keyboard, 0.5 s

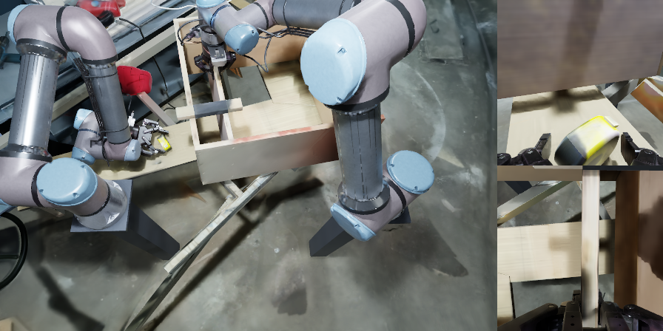R -108 881 715, -5 100 0, -98 -5 -21, 19. L -324 1134 585, 86 50 -5, -5 -1 -100, 80. Camera 1149, 0 92 40, 100 0 0

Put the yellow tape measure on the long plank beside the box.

R> a5 f8 s1 l1 x18 L> z7
